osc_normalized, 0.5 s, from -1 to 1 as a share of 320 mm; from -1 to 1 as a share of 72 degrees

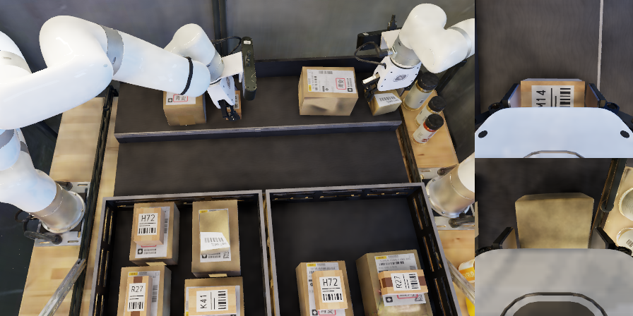R 281 -382 115, -1 0 -100, 15 -99 0, 85. L 270 51 108, 0 -34 -94, -100 -1 1, 87. Camera -321 50 988, 43 0 -90, -4 -100 -2

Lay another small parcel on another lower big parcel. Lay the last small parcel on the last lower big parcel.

[0.004, 0.002, 0.000, 0.004, -0.004, -0.001, -0.25, 0.002, -0.001, 0.001, -0.001, -0.006, -0.006, -0.57]
